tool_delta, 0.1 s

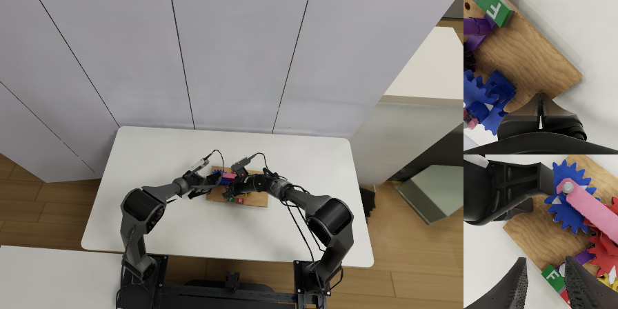R 9 971 397, -49 83 26, 75 25 61, 30. L -84 1058 432, 19 94 29, -79 32 -52, 0. Camera 1091, 1 87 49, 100 -1 0

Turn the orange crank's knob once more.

R485527486496485497501 L510525513491504500500
